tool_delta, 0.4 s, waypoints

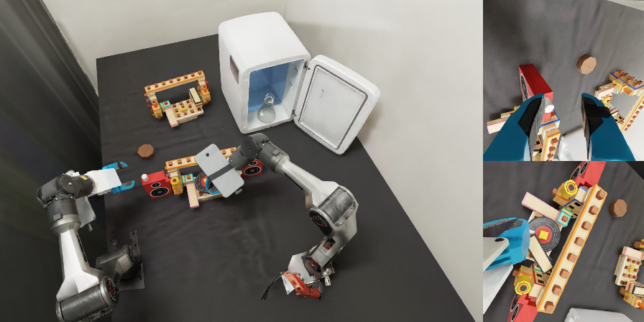R -93 909 427, -51 86 -1, -60 -34 73, 0. L -370 840 441, 8 83 55, -40 -48 78, 45. Camera 1030, 1 86 51, 100 -1 0

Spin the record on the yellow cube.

R496510516504490459500 L500500500500500500501
